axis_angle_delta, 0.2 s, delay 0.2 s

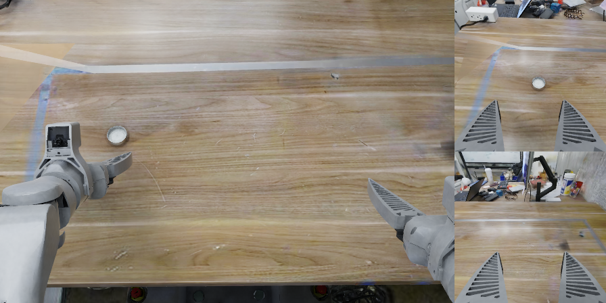R 373 -272 227, 78 -1 -63, 0 -100 1, 118. L 500 250 72, 62 0 -79, 3 -100 3, 119. Camera 39 12 1002, 46 -1 -89, -1 -100 0

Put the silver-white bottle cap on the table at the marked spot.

left position: 6.8 -1.9 -1.9; rotation: 0.13 0.96 -0.24 6.8; gripper: 11.9
